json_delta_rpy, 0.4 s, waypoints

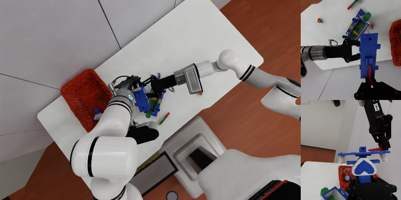R 474 46 228, 34 92 -21, 92 -27 28, 30. L 515 61 327, 43 -36 -83, 35 91 -21, 9. Camera 381 80 825, 8 -6 -100, -61 -79 0

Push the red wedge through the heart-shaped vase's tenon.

{"right": {"position": {"x": -0.1, "y": 0.2, "z": 0.1}, "grip": 0.00}, "left": {"position": {"x": -9.1, "y": 2.8, "z": -3.7}, "rotation": {"roll": 0.1, "pitch": -0.2, "yaw": -0.2}, "grip": 0.00}}
